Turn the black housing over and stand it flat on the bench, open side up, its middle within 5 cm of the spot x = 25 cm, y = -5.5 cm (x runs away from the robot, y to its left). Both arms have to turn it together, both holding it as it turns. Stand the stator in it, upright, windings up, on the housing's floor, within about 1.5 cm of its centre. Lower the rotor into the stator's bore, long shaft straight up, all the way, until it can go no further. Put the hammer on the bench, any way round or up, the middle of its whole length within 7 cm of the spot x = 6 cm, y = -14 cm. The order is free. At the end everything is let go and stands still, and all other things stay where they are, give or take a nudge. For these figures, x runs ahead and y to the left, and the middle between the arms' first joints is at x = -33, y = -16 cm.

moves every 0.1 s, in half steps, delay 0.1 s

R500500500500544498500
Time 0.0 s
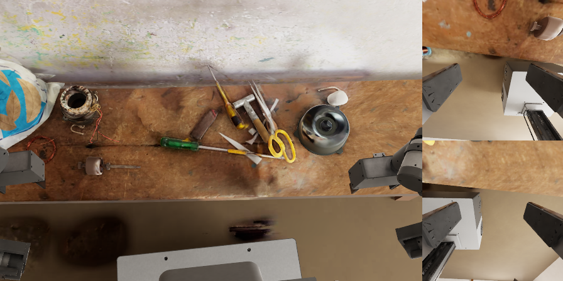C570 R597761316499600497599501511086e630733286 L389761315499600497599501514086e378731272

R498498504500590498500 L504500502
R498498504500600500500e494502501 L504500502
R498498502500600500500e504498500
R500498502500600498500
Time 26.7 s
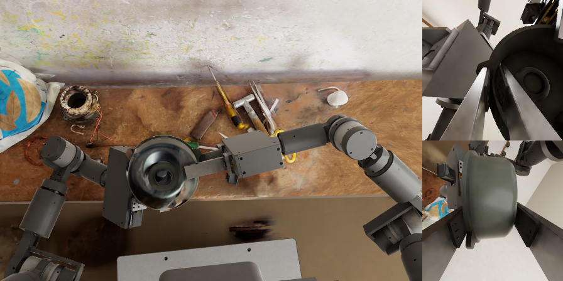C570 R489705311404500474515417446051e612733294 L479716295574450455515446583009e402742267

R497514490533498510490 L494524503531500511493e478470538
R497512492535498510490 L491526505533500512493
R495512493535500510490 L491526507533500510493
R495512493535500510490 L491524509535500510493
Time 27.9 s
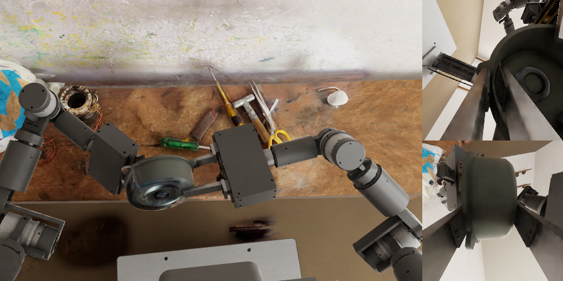C570 R487713307404500474526483405051e608740287 L473729303578511438531408523009e396723286

R498512504533502508490 L494512523531502509493
R497512506531504507490 L493510525531502509493
R497512506531504507490 L493508525531502509493
R497510508529504507490 L493508525529504509493
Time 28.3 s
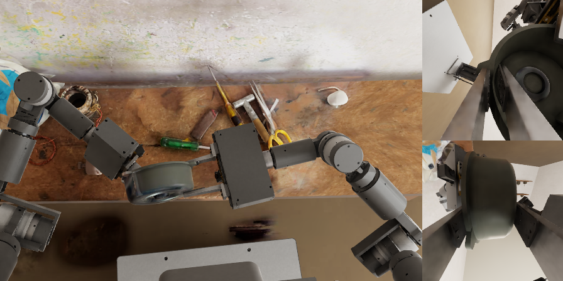C570 R486716308403501476524509403051e607742285 L472732308575531441538407499009e395718289

R497510508529504507490 L495506526529504507493
R499510508529504507490 L495504526529502507493
R499510510529504507490 L495504526529502507493
R499510512529504507490 L495504528529504507493
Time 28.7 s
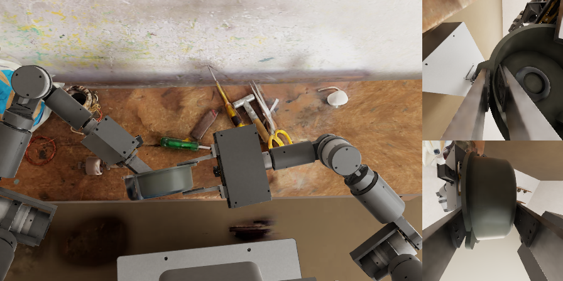C570 R486718310402501479521531407051e606743283 L471733313571547448542412478009e394713292

R499510510530504505490 L497504528527504507493
R499510512528504505490 L497502526527504507493
R499510512528504505490 L497500526527504507493
R499510512528506505490 L497500528528504505493
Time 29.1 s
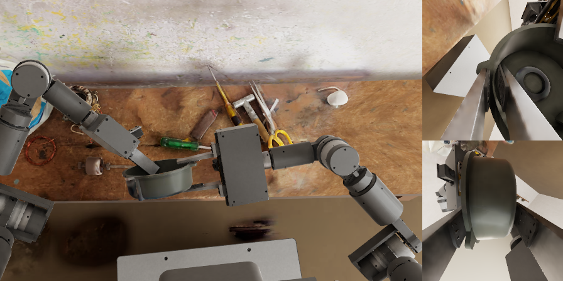C570 R486721312402501481517549414051e606744281 L470733318568559456544420461009e394710293

R499508514528506505490 L497500528528504505493
R499508514526504505490 L499500526526504505493
R499508514526506505490 L499498526526504505493
R498510516528506505490 L501498528528504503493
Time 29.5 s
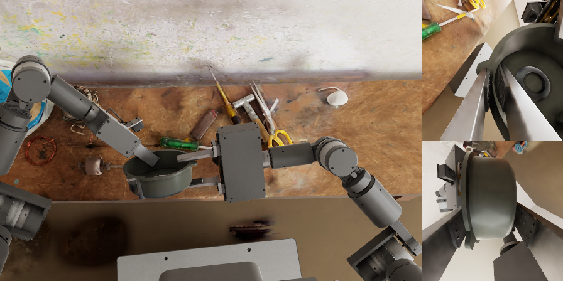C570 R485723315401501486511568427051e605745280 L470733325564570469545433441009e393708294

R500510516526506503490 L501498528526504503493
R500508516526506503490 L501498526524506503493
R498508516526506503490 L501496526526506503493
R498508518526506503490 L501496526526504503493
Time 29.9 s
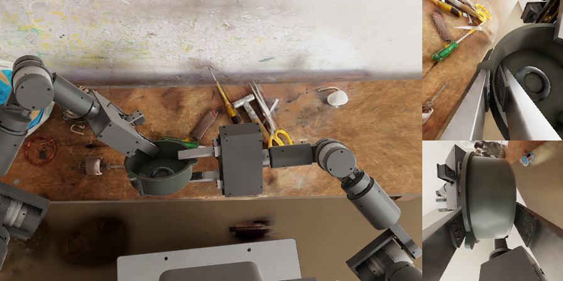C570 R485725318401502490507581442051e605746278 L470733331561577481543447427009e393706295

R500508518526506503490 L501496526526504503493
R500508518526506503490 L503496528526506503493
R500508518526506501490 L503496526526506503493
R500508518526508501490 L503496526526506501493
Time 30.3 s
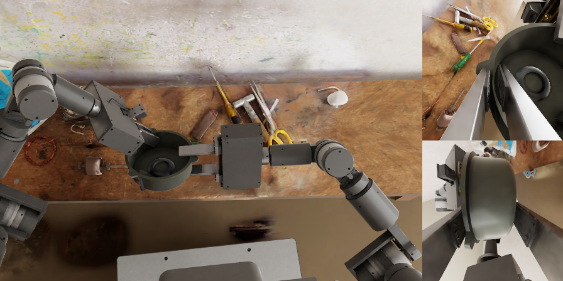C570 R485727322400502495504591459051e604746277 L470732336559580494541463416009e392706295

R498508520524508501490 L503496526526506501493
R498508520526506501490 L503496526524506501493
R500508520526506501490 L503494526524506501493
R500508520524508501490 L503494526526506499493
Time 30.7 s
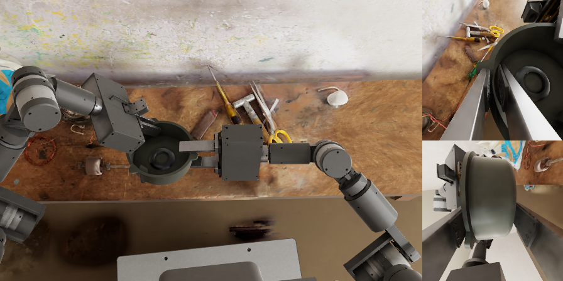C570 R485729326400502500501597478051e603747276 L471731342559581506536481409009e391707294

R500508522524508501490 L503494526526506499493
R500508522526508499490 L503496526524506499493
R499510524526508499490 L505496527524508499493
R499506514514504499524 L503498514512504499493
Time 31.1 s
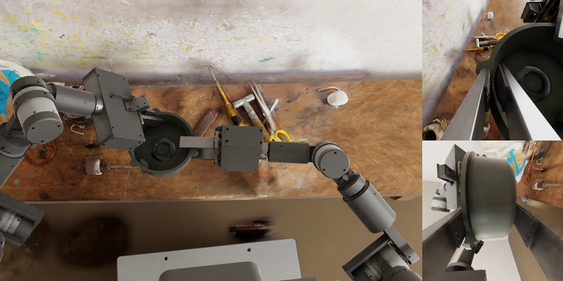C570 R485731331400501506501600497051e603747276 L472730348561577518530499405009e389709293

R500500502502500500524
R500498500500500500515
hold
hold
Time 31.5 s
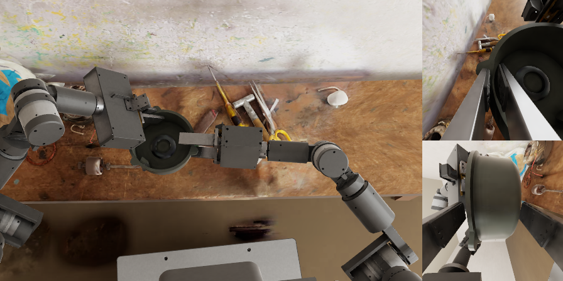C570 R485731332400501507501600498074e602747276 L472731348560578518530499405008e389710292

hold
R510500499
R522500498
R526502499
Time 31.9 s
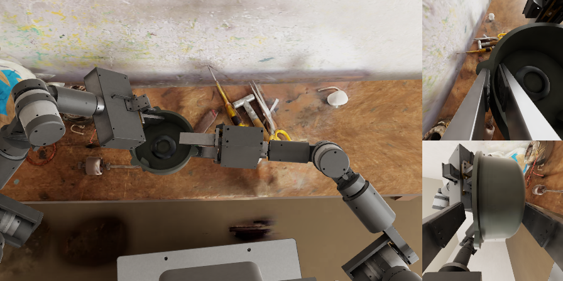C570 R487730332400501507500600499074e604747275 L472731348560578518530499405008e389710292

R524500499
R524500499
R524502499
R516502500
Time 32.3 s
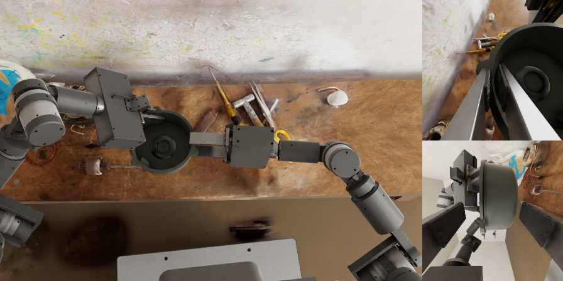C570 R492730331400501507500600499074e607747274 L472731348560578518530499405008e389710292

R514500499500500500506
R516498500500500500506
R516500500
R512496499500500500486
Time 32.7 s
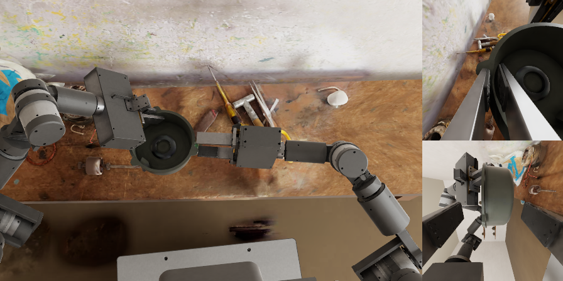C570 R494730331400501507500600499079e609747273 L472731348560578518530499405008e389710292

R510494499500500500486
R510494499500500500495
R508494499
R506494501500500500480e494504495
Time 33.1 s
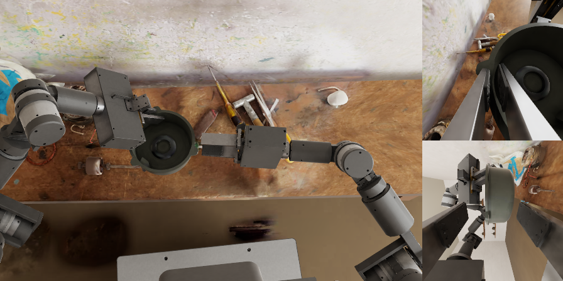C570 R497728331400500507500600499066e610747273 L472731348560578518530499405008e389710292

R506492501500500500480e494504495
R506492501500500500493
R504494500
R504494500
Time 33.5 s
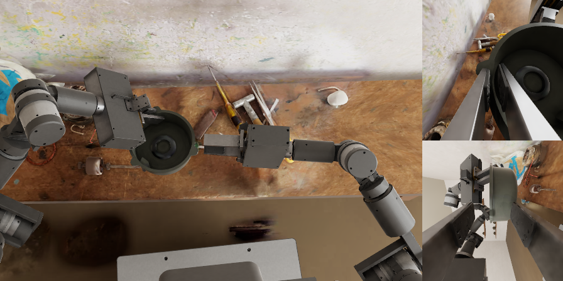C570 R498727331400500506500600498047e610748273 L472731348560578518530499405008e389710292

R504496500
R502496500
R502496498500500500480
R504496498500500500480
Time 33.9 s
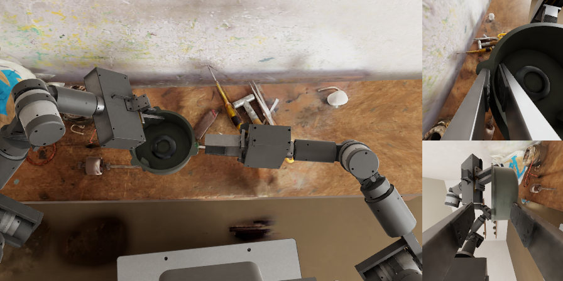C570 R498726330400500506500600498034e611748273 L472731348560578518530499405008e389710292

R504498500500500500494
R502498500
R502496500
R502496500
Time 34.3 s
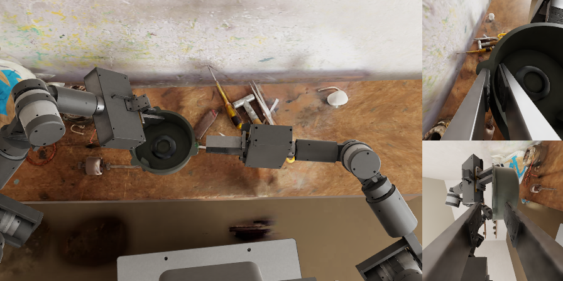C570 R499726330400500506500600498029e611748273 L472731348560578518530499405008e389710292

R502496500
R504496500
R504496500
R502496500
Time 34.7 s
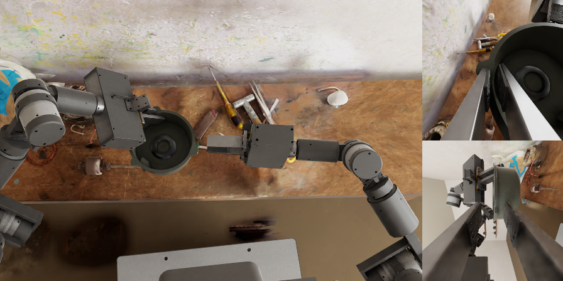C570 R500725330400500506500600498029e611747273 L472731348560578518530499405008e389710292

hold
hold
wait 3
L497504506500496500493e500504498
L494518517498488502493e502508496
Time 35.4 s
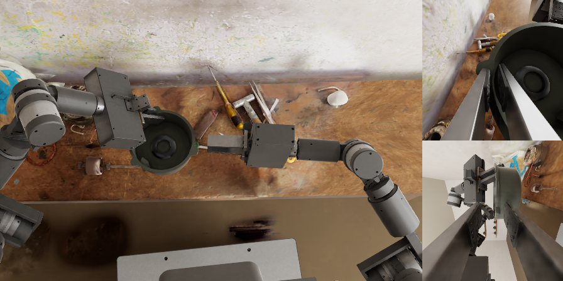C570 R500724330400500506500600498029e612747273 L472731348560578519531499405008e389710292

L487536533494476503493e507514495
L477550546492464503493e509522493
L468564557492456503493e511528489
L459574562491450505493e515530488
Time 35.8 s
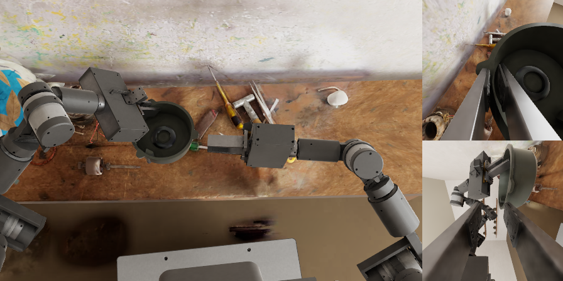C570 R500724330400500506500600498029e612747273 L466740358552580530555495417008e391714291

L453582561491446507493e517532488
L447584561493444505493e518534484
L444584556497444506493e518538482
L443582548501444506493e520538480
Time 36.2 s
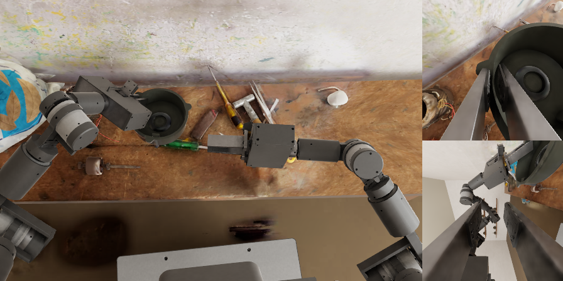C570 R500724330400500506500600498029e612747273 L457756370535584542582494443008e394721288

L445576541505448507493e518538478
L448568533508454505493e518534478
L455556525508460503493e516532478
L462548520510464503493e518528480
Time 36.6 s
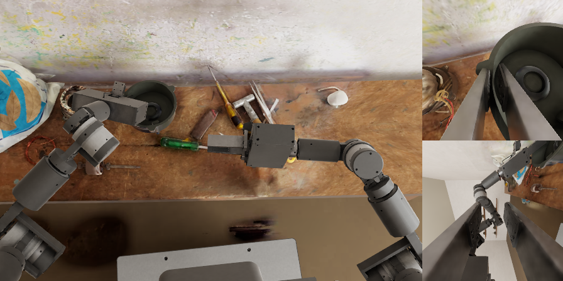C570 R500724330400500506500600498029e612747273 L445772378513583555598499478008e397728283

L470538515510472503493e514524481
L479528510510478503493e512520485
L487520507508484501493e507514487
L494512501504492500493e503510492
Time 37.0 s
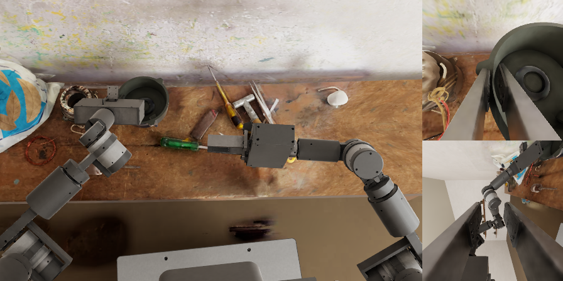C570 R500724330400500506500600498029e612747273 L439780381499578562600502500008e400733280

L498504500e500504496
hold
hold
hold
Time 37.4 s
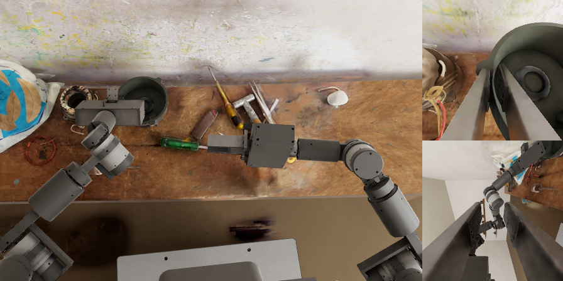C570 R500724330400500506500600498029e612747273 L438780381498578563600502501008e401734279

hold
L500510500
L500520500
L500524500
L500526500
L500524500
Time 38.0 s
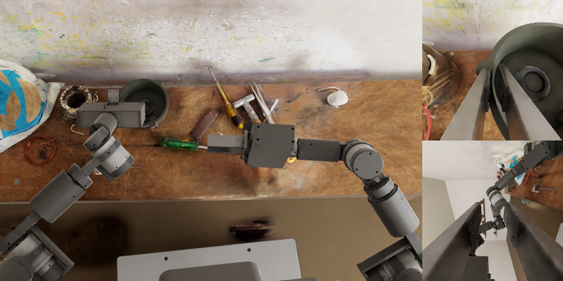C570 R500724330400500506500600498029e612747273 L438785381498578563600502501008e401735278

L500524498
L500516500
L500512500
L500510500
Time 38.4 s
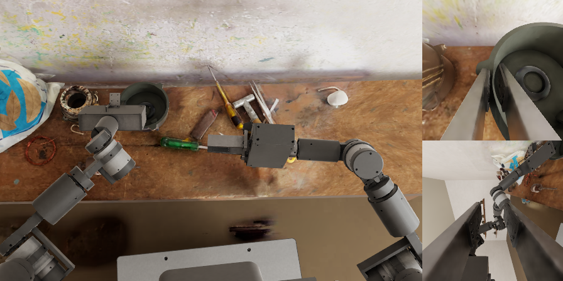C570 R500724330400500506500600498029e612747273 L438789381498578563600502501008e401735277

L500510500
L500506500502500500527
L502502498502500500527
L500502498500500500512
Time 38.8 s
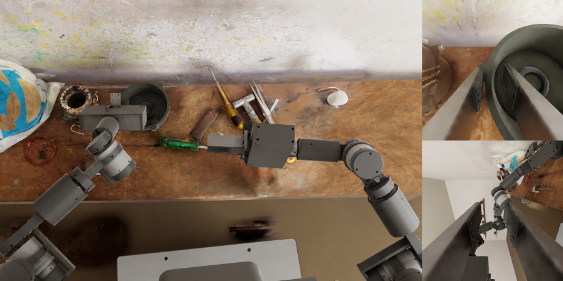C570 R500724330400500506500600498029e612747273 L439789381498577564600501501035e402736277

hold
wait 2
L500488500
L500478500
L500476500
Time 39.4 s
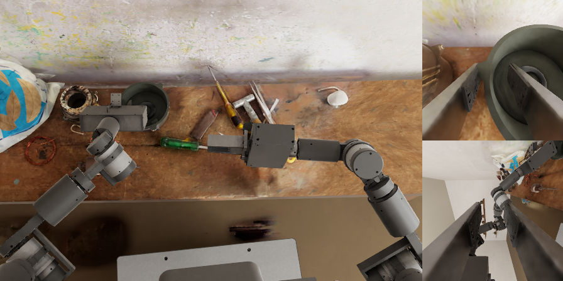C570 R500724330400500506500600498029e612747273 L439788381498577564600501501035e402736277

L500474500
L500472500
L500474500
L496474500
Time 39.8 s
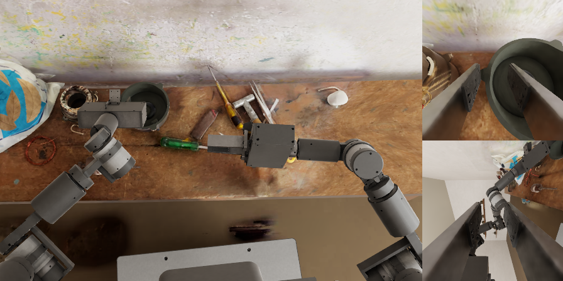C570 R500724330400500506500600498029e612747273 L439782381498577564600501501035e401734278

L494474499
L492474501
L492474501
L492474499500500500504
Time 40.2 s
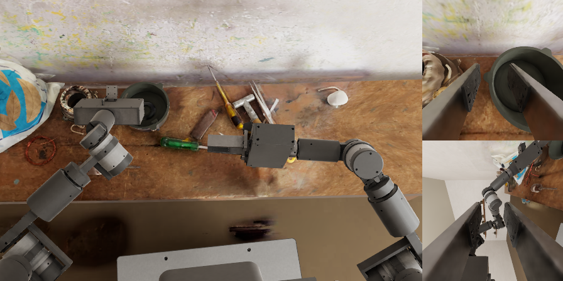C570 R500724330400500506500600498029e612747273 L438777381498577564600502501035e400733279

L492474499
L492474499
L492474499
L492476499
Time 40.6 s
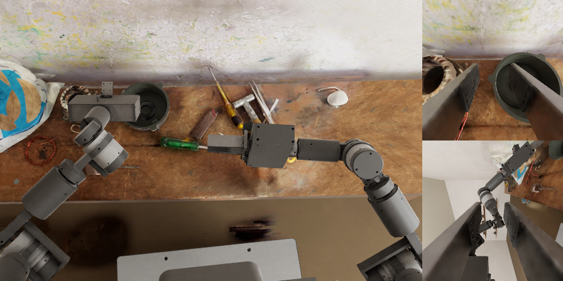C570 R500724330400500506500600498029e612747273 L436770381498577564600502501038e399732280

L492476499
L494484499
L498496502
hold
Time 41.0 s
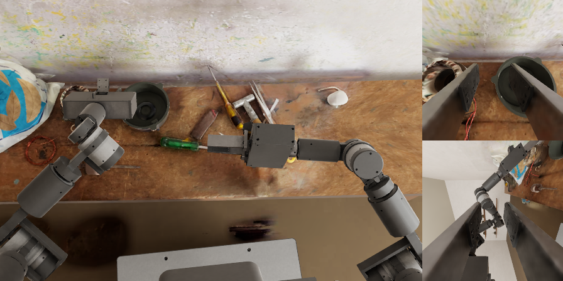C570 R500724330400500506500600498029e612747273 L435767381498577564600501501038e398731281

hold
R498510504502500496500e500498504
R485538512507500487500e490494515
R471574523511496473500e479488532
R466604533516494459500e467480547
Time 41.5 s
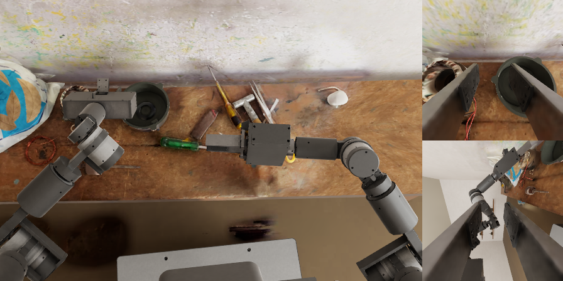C570 R497733333401510505511599502029e609745277 L435767381498577564600501501038e398731281

R469628545524492448500e460472556
R482644556527490438500e453464563
R507644567529490433500e451456565
R534634582534488429500e449450563
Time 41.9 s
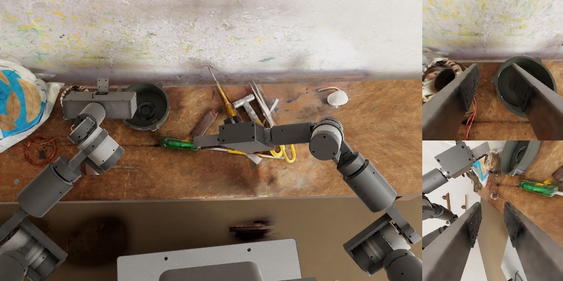C570 R494764345415552505552583522029e600738289 L435767381498577564600501501038e398731281

R562618597534490423500e447442561
R586586604534492425500e450440553
R601554607532494427500e453440545
R606522602529498435500e458444538
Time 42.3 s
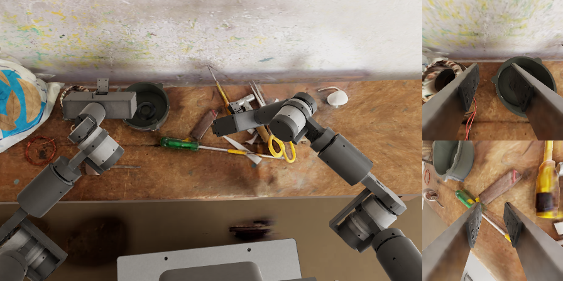C570 R512785366455588518584535542029e590727300 L435767381498577564600501501038e398731281

R595498588526498446500e467454527
R577488566518500460500e474464517
R546486539510502477500e485478510
R517492514505500490500e494492503
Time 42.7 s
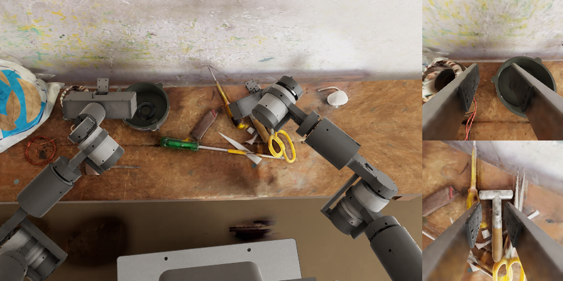C570 R529784381483594531590501544029e585719305 L435767381498577564600501501038e398731281

hold
hold
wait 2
R496528498e498502498
R493576493e499510492
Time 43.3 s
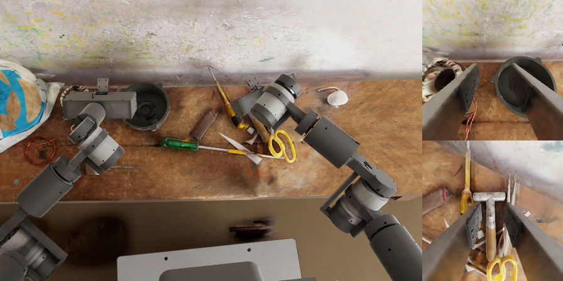C570 R529784382484593532589500545029e584719305 L435767381498577564600501501038e398731281

R497582492e499512492
R503544494e498506496
R500510498
hold
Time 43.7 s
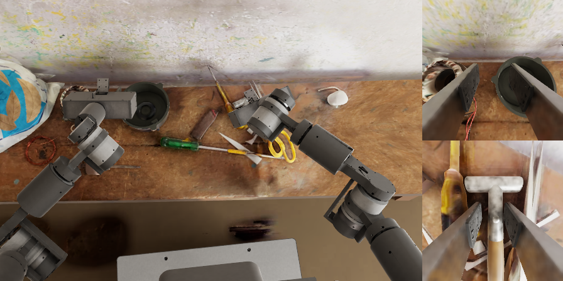C570 R528797379484594531589500545029e584721304 L435767381498577564600501501038e398731281

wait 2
R504500502
R508500505
R506500503500500500471
R502500500500500500471
R500500500500500500480
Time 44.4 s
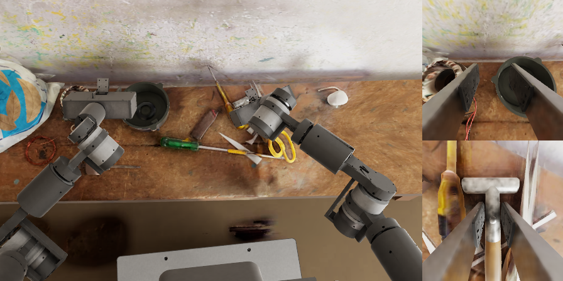C570 R529796380484594531589500545021e584720304 L435767381498577564600501501038e398731281

R500500500500500500480
R500500500500500500480
R497496506
R495494514
R495486512
R495476508e505476515
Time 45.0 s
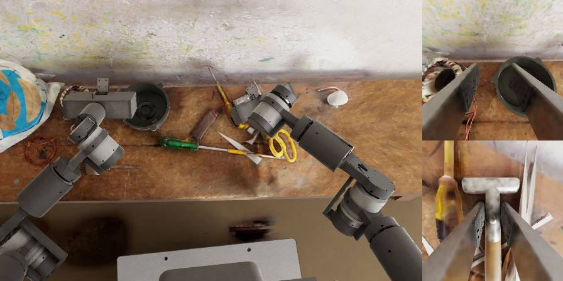C570 R529796382485594531590500544021e583719305 L435767381498577564600501501038e398731281

R498474504e510476515
R502472504
R500472502
R500474500
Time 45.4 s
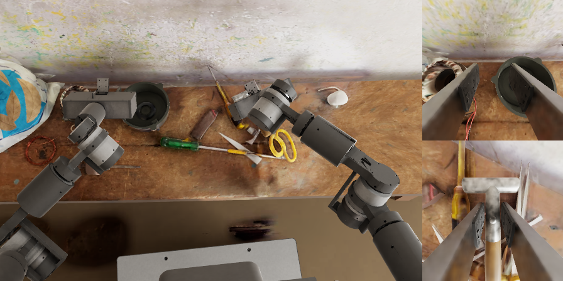C570 R528790382484594531589500545021e584715308 L435767381498577564600501501038e398731281

R500476500
R500474502
R500472502
R500472500
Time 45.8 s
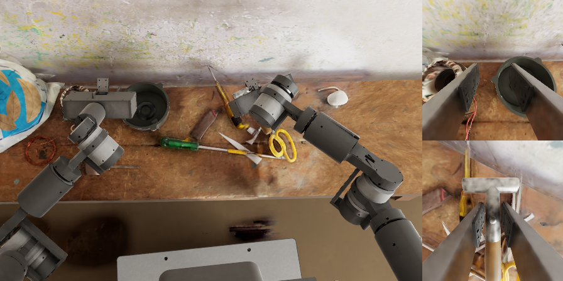C570 R528784382484594531589500545021e585714309 L435767381498577564600501501038e398731281

R500484500
R500496502
hold
hold
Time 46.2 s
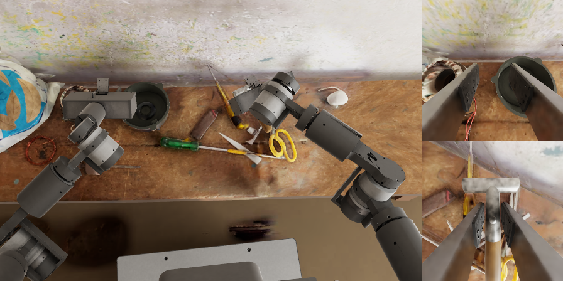C570 R528782382484594531589500545021e586713309 L435767381498577564600501501038e398731281

hold
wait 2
R466502478500490500490e488500497
R384510419500466500490e461504488
R303520345500442500490e432508477
